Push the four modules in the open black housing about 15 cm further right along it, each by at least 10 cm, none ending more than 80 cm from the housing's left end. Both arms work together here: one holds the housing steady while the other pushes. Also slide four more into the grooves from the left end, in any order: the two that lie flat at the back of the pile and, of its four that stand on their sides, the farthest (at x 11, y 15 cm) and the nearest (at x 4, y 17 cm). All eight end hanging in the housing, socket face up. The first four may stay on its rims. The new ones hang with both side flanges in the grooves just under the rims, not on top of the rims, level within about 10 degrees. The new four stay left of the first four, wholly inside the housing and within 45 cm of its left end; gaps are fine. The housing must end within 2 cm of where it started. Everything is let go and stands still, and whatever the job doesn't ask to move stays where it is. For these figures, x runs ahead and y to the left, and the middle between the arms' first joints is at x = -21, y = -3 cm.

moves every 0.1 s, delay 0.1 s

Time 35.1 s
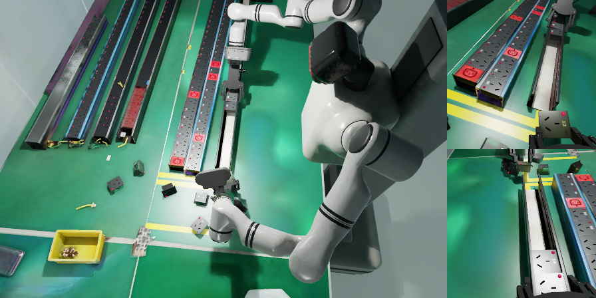C559 R512738451493582443401500512061e565659479 L506736358505574567598485510048e549660282

L491504504499506507490
L492504504499504506490
L492506504499506507490
L494506505500505506490
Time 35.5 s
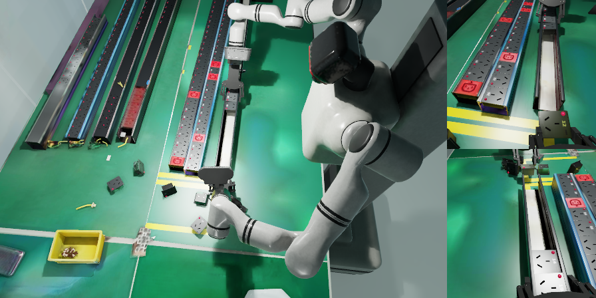C559 R512738451493582443401500512061e565659479 L502739359502576565600498499048e548662284

L496504504500503504490
L498503505
L500502506
L501502508
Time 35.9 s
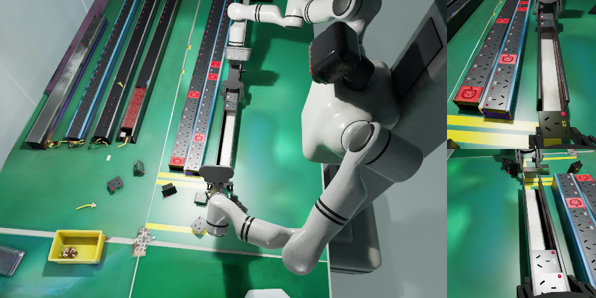C559 R512738451493582443401500512061e565659479 L501740361501576565600503495048e547663286

L501502508
L500501506
L500500503
hold
